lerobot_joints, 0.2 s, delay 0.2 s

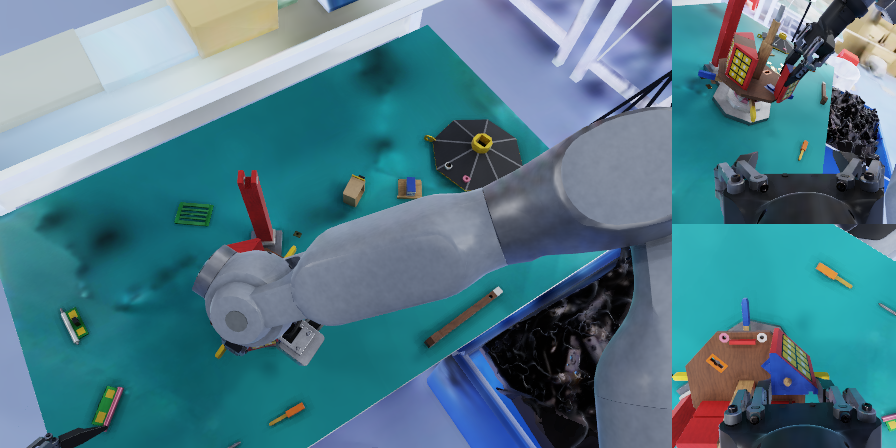R joints -134 -84 96 104 -30 36 -47, 372 129 152, 14 18 -97, -80 60 0, 47. L joints 2 28 76 -111 -75 -7 57, 219 317 182, 36 -81 -47, -68 -57 46, 84. Camera 167 11 906, 45 -5 -89, -12 -99 0
{"right_j1.pos": -134.0, "right_j2.pos": -83.8, "right_j3.pos": 95.6, "right_j4.pos": 103.8, "right_j5.pos": -30.2, "right_j6.pos": 35.6, "right_j7.pos": -46.8, "right_grip.pos": 52, "left_j1.pos": 2.1, "left_j2.pos": 28.0, "left_j3.pos": 76.0, "left_j4.pos": -111.3, "left_j5.pos": -74.5, "left_j6.pos": -7.1, "left_j7.pos": 57.0, "left_grip.pos": 94}

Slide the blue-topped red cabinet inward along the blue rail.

{"right_j1.pos": -134.5, "right_j2.pos": -83.7, "right_j3.pos": 95.6, "right_j4.pos": 101.1, "right_j5.pos": -31.5, "right_j6.pos": 37.6, "right_j7.pos": -45.2, "right_grip.pos": 3, "left_j1.pos": 2.1, "left_j2.pos": 28.0, "left_j3.pos": 76.0, "left_j4.pos": -111.3, "left_j5.pos": -74.5, "left_j6.pos": -7.1, "left_j7.pos": 57.0, "left_grip.pos": 94}
